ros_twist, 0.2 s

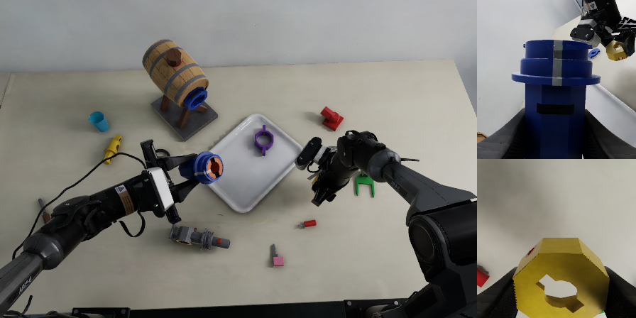R 317 -228 58, 7 3 -100, 78 -63 3, 62. L 285 78 241, 51 -82 -26, -73 -26 -63, 41. Camera 2 -4 857, 44 -1 -90, -3 -100 0

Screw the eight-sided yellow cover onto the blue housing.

right_twist: {linear: {x: -0.006, y: 0.085, z: 0.113}, angular: {x: 0.24, y: -0.31, z: 0.18}}
right_gripper: {position: 0.049}
left_twist: {linear: {x: 0.002, y: -0.002, z: -0.001}, angular: {x: 0.00, y: 0.00, z: 0.00}}
left_gripper: {position: 0.028}
